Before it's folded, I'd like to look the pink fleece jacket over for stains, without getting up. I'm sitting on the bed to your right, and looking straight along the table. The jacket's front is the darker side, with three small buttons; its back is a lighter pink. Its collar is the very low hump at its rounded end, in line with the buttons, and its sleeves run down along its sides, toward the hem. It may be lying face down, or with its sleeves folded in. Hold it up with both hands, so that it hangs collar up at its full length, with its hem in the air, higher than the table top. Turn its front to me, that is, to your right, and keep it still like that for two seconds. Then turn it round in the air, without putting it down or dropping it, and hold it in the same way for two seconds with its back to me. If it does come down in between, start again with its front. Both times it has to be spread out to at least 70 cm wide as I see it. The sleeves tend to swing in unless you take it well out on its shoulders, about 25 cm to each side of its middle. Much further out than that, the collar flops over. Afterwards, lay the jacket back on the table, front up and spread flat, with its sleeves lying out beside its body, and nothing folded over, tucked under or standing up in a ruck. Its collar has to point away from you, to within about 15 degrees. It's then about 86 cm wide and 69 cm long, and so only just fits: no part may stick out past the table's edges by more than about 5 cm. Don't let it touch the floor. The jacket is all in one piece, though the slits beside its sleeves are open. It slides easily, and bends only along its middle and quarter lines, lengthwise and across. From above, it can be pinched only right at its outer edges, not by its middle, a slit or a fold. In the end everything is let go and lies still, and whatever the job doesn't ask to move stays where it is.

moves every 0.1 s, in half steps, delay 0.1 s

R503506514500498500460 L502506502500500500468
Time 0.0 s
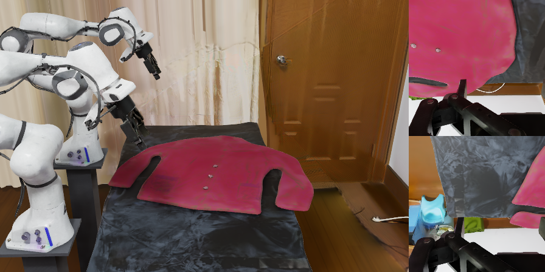C524 R458647555548588503497498600088e308602563 L449648736547588502496500600088e300602715

R505510528500496500460 L504512504500498502468
R509520557498490502460 L509522510498498504468
R516528581498486502460 L515530515498496504485
R519530591500486500460 L519532519496494506500
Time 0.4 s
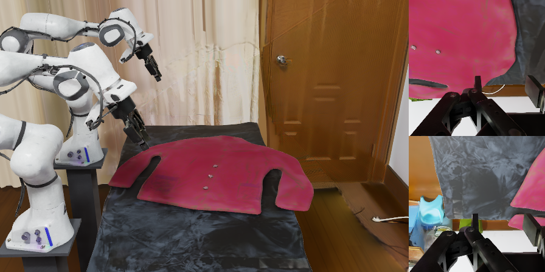C524 R458648558547588503494499600052e308602563 L448649736546589502496500600056e300602715

R523534599502486502460 L523536523496494506500
R525538599502486502464 L525538525496492506500
R527538601502484502480 L527540525496492506500
R522528577504490502492 L521530521498494504500
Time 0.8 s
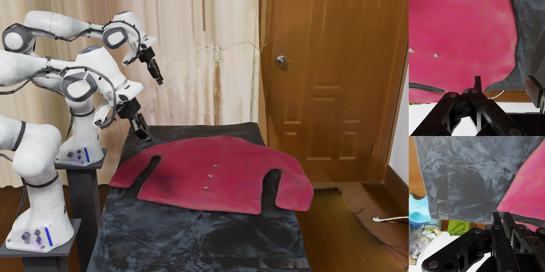C524 R460653571546589505486501599005e310600560 L450654738544590501494502600056e303599716

R522530579504490502500 L521530521498494504500
R522530583504488504500 L521532521496494506500
R523534595502486504500 L523536523496492506500
R520528577502490502500 L519528521496494504500
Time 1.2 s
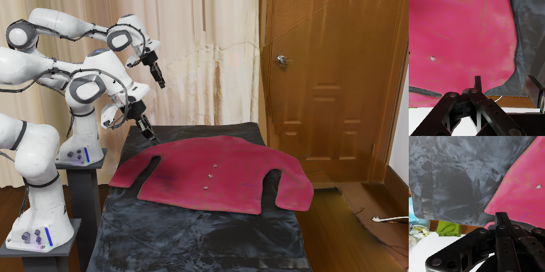C524 R462658581545589508480502598000e315596557 L452659739541591500492503600056e308595716

R520530581504488504500 L521530521498494504500
R522532585504488504500 L523532521498492504500
R523536595504486504500 L523536523496492506500
R520526579504488502500 L521528521496492504500
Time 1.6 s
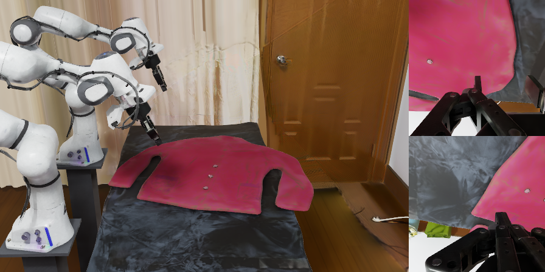C524 R463662590543590509474503597000e320592556 L453663741539592500491504599056e311592717

R522528581502488504500 L521532521496492506500
R524528587502488504500 L523532521496492506500
R525532599502486504500 L525534523496492506500
R522526581504490504500 L523526521496492504500
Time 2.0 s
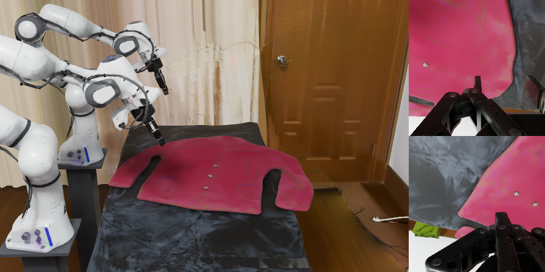C524 R465667601542590512466504594000e328587556 L455669743536593499488505599056e317588717

R524530585504488506500 L525528521496492506500
R524532587504486506500 L525530521496492506500
R525536599504484506500 L527534521494490506500
R522528583504488504500 L525526519496492504500
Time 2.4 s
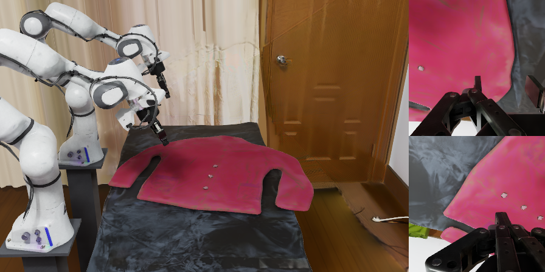C524 R467672611540591514460504591000e337582558 L456674745533594499486506599056e322585718

R524532585502486506500 L527530519494492506500
R524534587502486506500 L529532517494492506500
R525538599502482504500 L531538520492490506500
R522530581502486504500 L527530513494492504500
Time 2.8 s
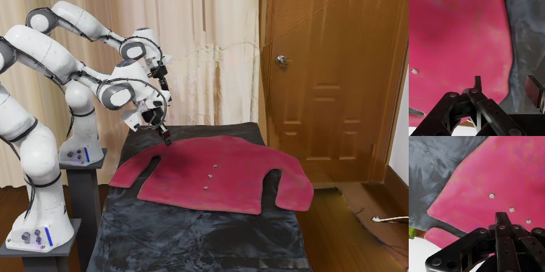C524 R468677621537592515453504588000e346578561 L458678747531595498483507598056e328582719

R522534583502484504500 L529532513494492506500
R524538585502484504500 L529534511494492506500
R525542595502480504500 L531538514492492506500
R520534579502484504500 L529530511492492504500
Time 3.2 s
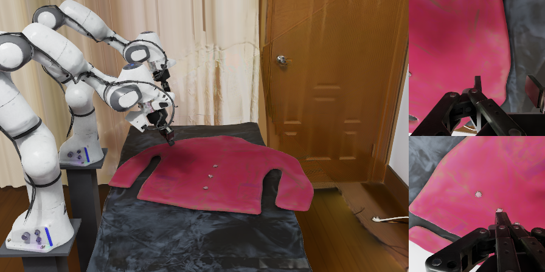C524 R470682632534592517447504585000e356576565 L459684749527596498481508598056e334580720

R522538581500482504500 L529536511492492506500
R524540585500480504500 L531538512492494506500
R525544593500478504500 L531544512492494508500
R522534577500482502500 L530534509494494506500
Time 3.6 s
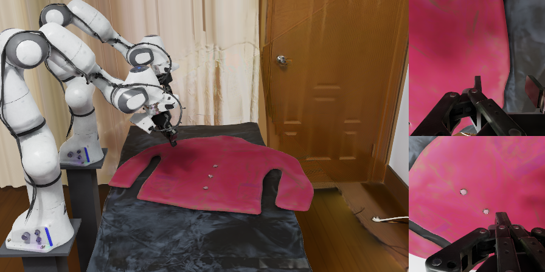C524 R471688642531593519440503580000e367575570 L460689751524597496477510597056e341578722

R526540579500480502500 L531538512494496506500
R526542581498478502500 L531542514494494506500
R526548589498476502500 L531548516494494506500
R522538575498482502500 L527538513496496504500
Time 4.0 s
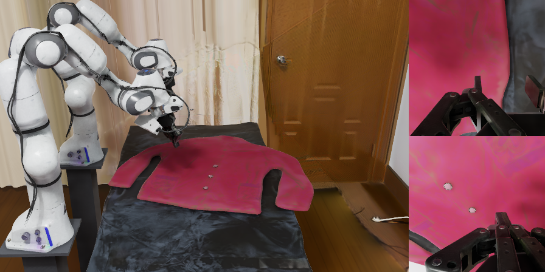C524 R473693651527594521433503574000e377576575 L462695752521598494473511596056e349576723

R524542579498480502500 L529542513496496504500
R526546581498478502500 L529544513494496506500
R526552589498474502500 L531550516494496506500
R522542573500480502500 L527540515494498504500
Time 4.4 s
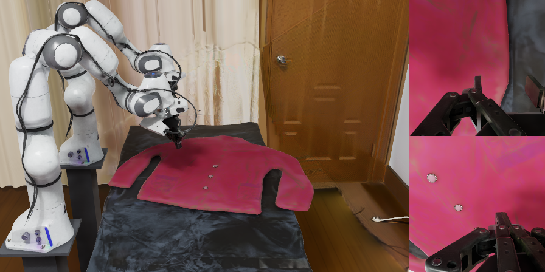C524 R474698660524595521427503569000e385578580 L464700753518598493470512595056e356575724

R522546577500478502500 L529546517496498506500
R524550579500476502500 L529550517494496506500
R524554589498474502500 L529556517494496508500
R520542573500480502500 L527546515496496506500
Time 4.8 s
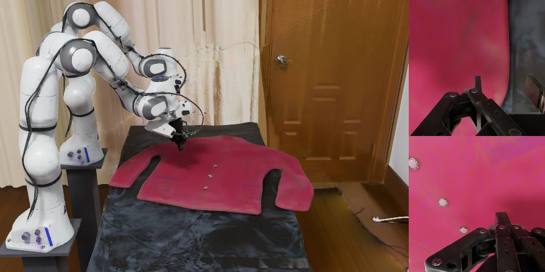C524 R476706670520595523420502560000e395582586 L465707755514599490467514593056e366576725

R522548575500478504500 L527550517496496506500
R522554577498474504500 L529554517496496506500
R522560583496472504500 L529562517496496508500
R519548567496478504500 L525550517498496506500
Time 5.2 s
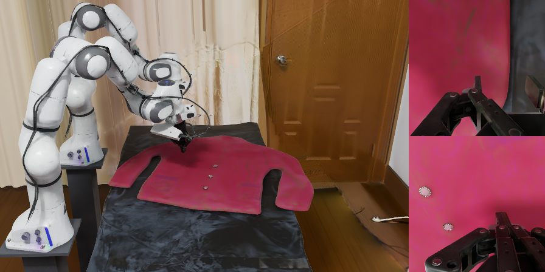C524 R478713679516596524414501551000e404588591 L467714756510599488463515592056e376577726

R517550569498480504500 L525554517498498504500
R517548563498482504500 L525552515498498504500
R515546561498484502500 L523550515
R515544557498486502500 L523546515498498502500
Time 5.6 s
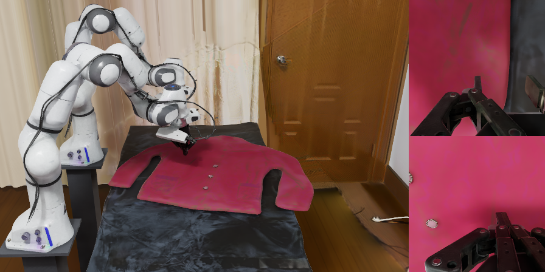C524 R479719687512596525410500544000e411594596 L468720758507599487461515591056e384579726

R513538551498488502500 L521540513
R512532541498490502500 L522534509
R512526533498494500500 L520530509
R511520529 L518524507
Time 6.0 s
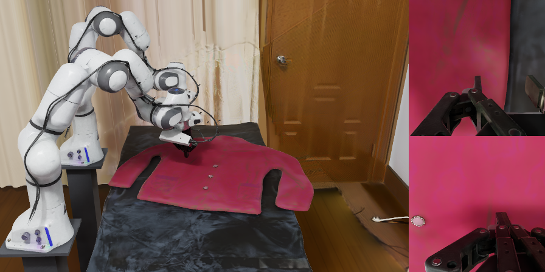C524 R480726693510596525408499539000e416600600 L469726759505599486459515590056e392582726

R511518525 L516522509
R511516523 L516520509
R511516521 L515520511
R511516521 L513520511
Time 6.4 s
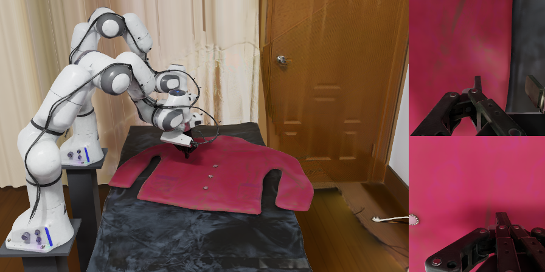C524 R481728696509596525407499538000e417602602 L470729759505599486459515590056e394583725

R509512516 L514516509
R509508512 L512512509
R509506510 L512508507
R510502508 L512504507
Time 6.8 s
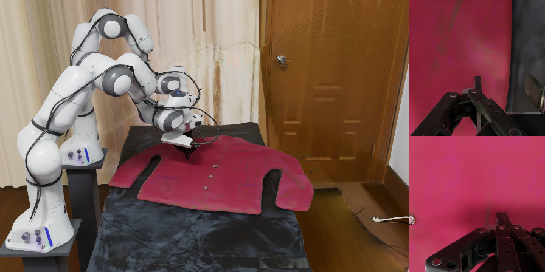C524 R481730697509596525407499537000e418604603 L470731760505599486459515590056e396584726

R508502506 L512504507
R506502506 L512504507
R504502504 L510504506
L506504506
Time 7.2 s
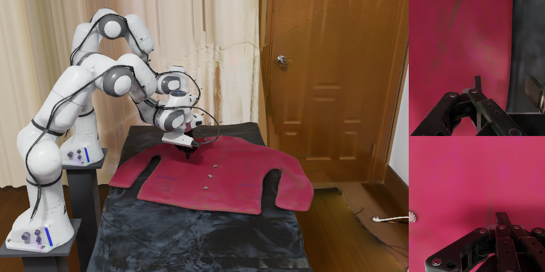C524 R482730698510596525407500537000e418604604 L471731760506599486460515590056e397584726

L504504502
hold
hold
hold
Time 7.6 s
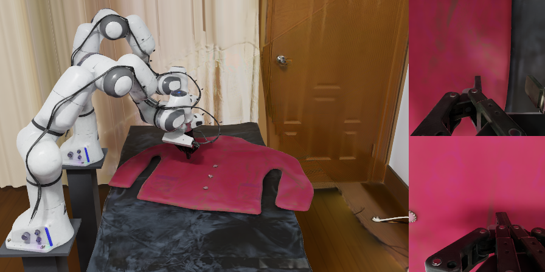C524 R482730699510596524407500538000e418605604 L472731760506599486460515590056e398584726

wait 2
R498510498 L500508500
R498518498 L500514500
R498526498 L498520500
R498526500 L498524500
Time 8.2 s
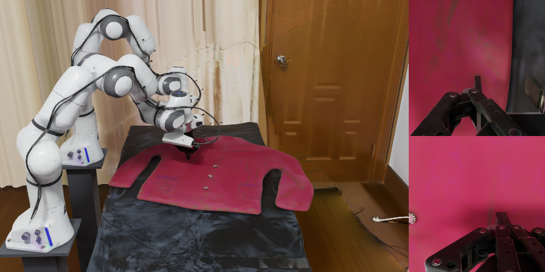C524 R482731698510597524407500538000e419605604 L472732760507599486460516590056e398585726

R500524502 L498524500
R502522504 L500522500
R504520508 L500520500
R506520508 L502518502
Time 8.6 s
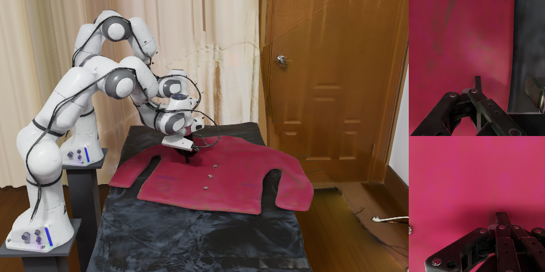C524 R481735697509597523407499537000e419607605 L472735760507599486460516590056e401586726

R506514508 L502512502
R506512508 L502508502
R506510508 L502504502
R506510508
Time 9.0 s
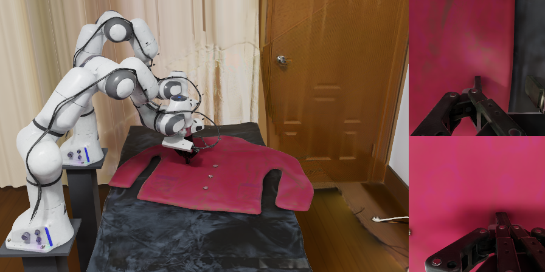C524 R481736697509597523407500537000e420607605 L472737760506599486460515590056e402587726

R506510508
R506510508
R504510506
R502508504
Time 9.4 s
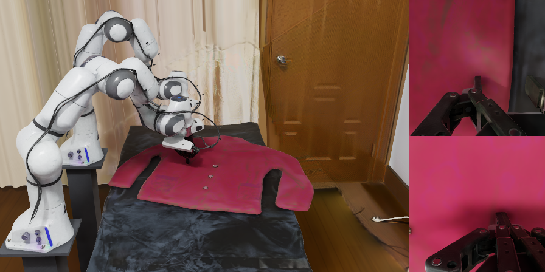C524 R482736698510597524407500538000e420607605 L472737760506599486460515590056e402587726

R500508502
R498508502
R498508502
R498512502 L500504500
R500520502 L500512500
R500524504 L500514498
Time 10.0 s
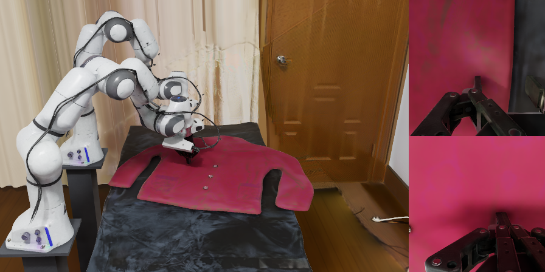C524 R482736698510597524407500538000e420608606 L472737760506599486460516590056e402587726

R500526504 L500514498
R500528504 L500516498
R500528504 L500520498
R500530504 L500524496
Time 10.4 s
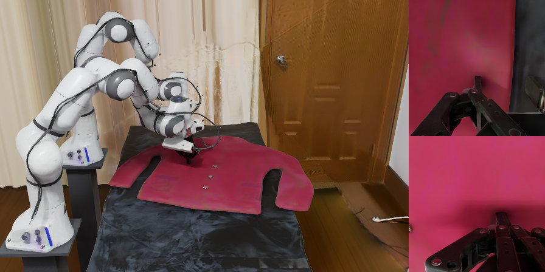C524 R482736698510596524407501538000e420608606 L472738760507599486460516590056e403588727

R500530504 L500528496
R500530504 L500530496500500502460
R498530504 L500530496500500502460
R498528502 L500526496500500504460
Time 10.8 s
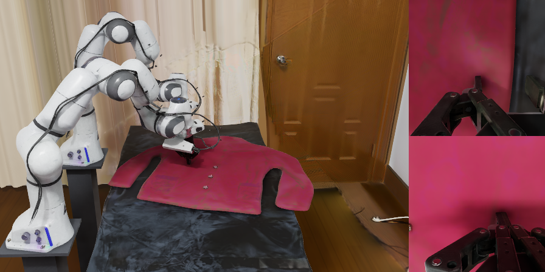C524 R482737699511596524407501538000e420609606 L473739760508599485460517590047e404588727

R500500500 L500500500500500500500
R500500500500500500500 L500500500500500500515
L500500492500502500523
L500500490500502500523
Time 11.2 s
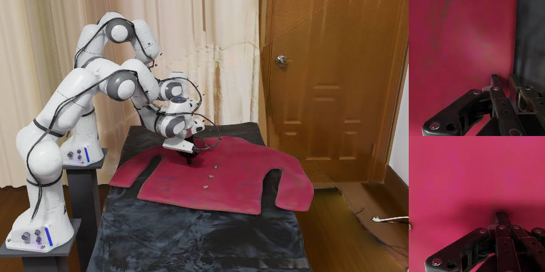C524 R483737699511596525407501538000e420609607 L474738761510598486460517590023e403588727

L499502488500502502509
L497502490
L496500494
L496500496
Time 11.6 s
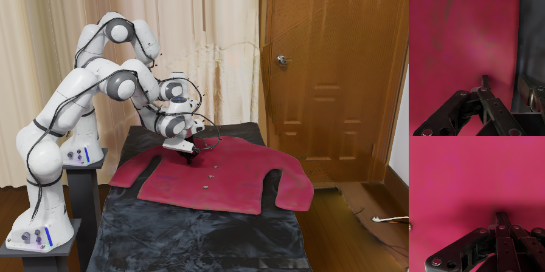C524 R483737699511596525407501538000e420609607 L474738760510598485461517590039e404588727

L496500496
L496500496500500502491
L496502498500498502491
L496502500500498502491
L494504504
L494504504
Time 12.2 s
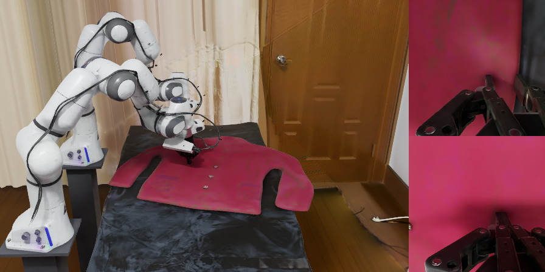C524 R483737699511596525407501538000e420609607 L475738759510598485461517591030e404588727

L494504502
L494504502
L494504502
L494504502
L494504502
L496532498
L498534496
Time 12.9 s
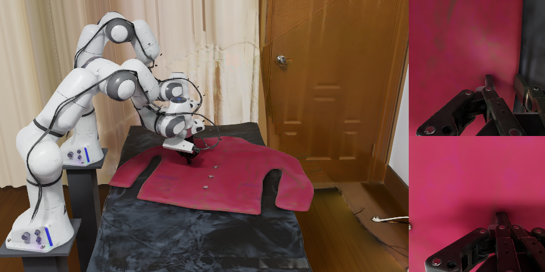C524 R483737699511596525407501538000e420609607 L474738759509598485460517590030e404588727

L498536496500500500470
L498536496500502500470
L498534496500504500471
L497532490500506502481e528518503
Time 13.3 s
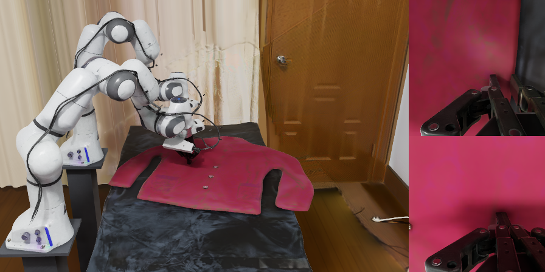C524 R483737699511596525407501538000e420609607 L474738761510598486458517589014e404588727

L501534480500508502491
L501530480500506502491
L501530480500506502491
L501530480500506502491
L501530480500506502491
L501530480500506502491
L501530480500506502491
L501528480500506502491
L501528480500506502491
L501528480500506502491
L501528480500506502491
L500500500500500500491
hold
L500498500
L500496500
L500494498
L498492498
L498492498
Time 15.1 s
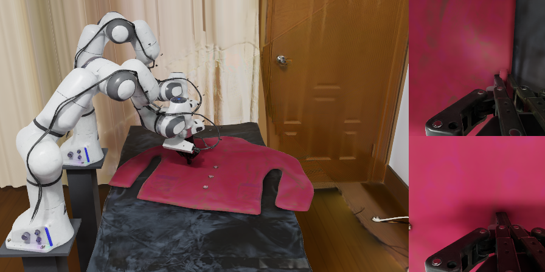C524 R483737699511596525407501538000e420609607 L474739762510599486458517589009e404588727

L498492498
L498492498
L498494498
L498494498
L498494498
L498494498
L498494498
L498494498
R498502500 L504492498500502500491
R498504500 L510490499500504500491
R498504500 L526486501500512500491
R498504500 L542484502500518500491
R498504500 L566484501500528500491
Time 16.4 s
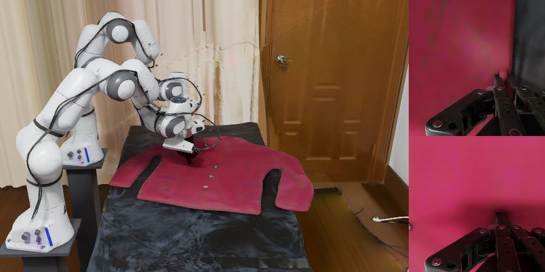C524 R483737699511596525407501538000e420609607 L474738762509599486459517590009e404588727

R498504500 L590486501500538498491
R498504500 L608490497500544498491
R496504500 L618492494500548496492
R496504500 L623494488500550496491
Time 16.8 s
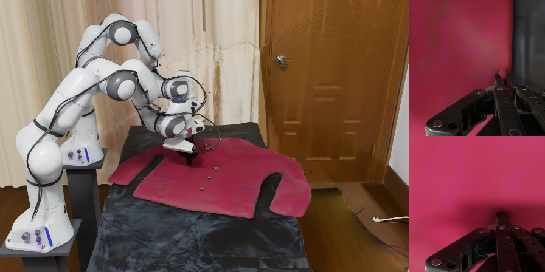C524 R483737699511596525407501538000e420609607 L481737762506599484471517594009e408591727

R496504502 L621494482500550496491
R496504502 L619492478500550496491
R496504502 L617492474500550498491
R494504502 L614492468500550498491
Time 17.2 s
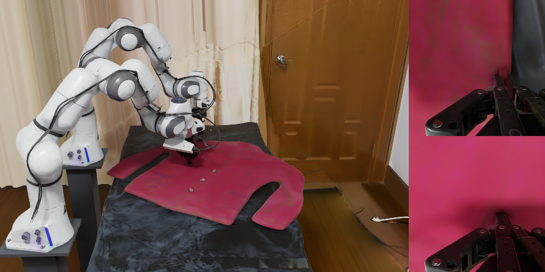C524 R483737699511596525407501538000e420609607 L493737760504599484488517598009e414595727

R494504502 L612492464498552498491
R494504502 L610494457498552496491
R494504502 L608494453498552496491
R492504502 L605492445498552496492
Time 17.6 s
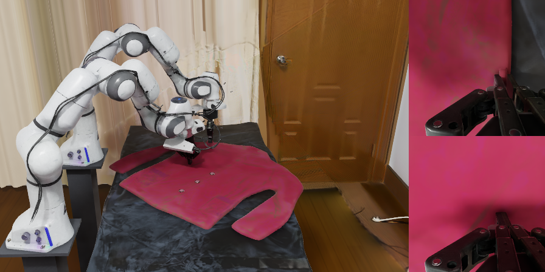C524 R484737699511596525408501538000e420609606 L508737756500599483510516598009e421602727

R490506501 L605492439498554496491
R490506503 L602492431498554498491
R490506503 L598492427498556498491
R490506503 L592492419496558498491
